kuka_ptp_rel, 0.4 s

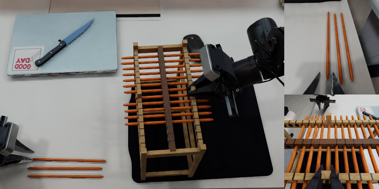R joints 2 108 95 -72 -59 -85, 360 -134 201, -2 86 -51, 100 1 -1, 12. L joints 20 119 69 -69 48 127, 291 272 30, -7 -81 -59, -100 7 2, 19. Camera 0 2 830, 49 -3 -87, -6 -100 1

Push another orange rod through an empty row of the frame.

R: GRIP(0.0)
L: PTP_REL {A1 -2.34, A2 1.62, A3 -2.51, A4 6.00, A5 0.68, A6 -2.44}
L: GRIP(14.2)
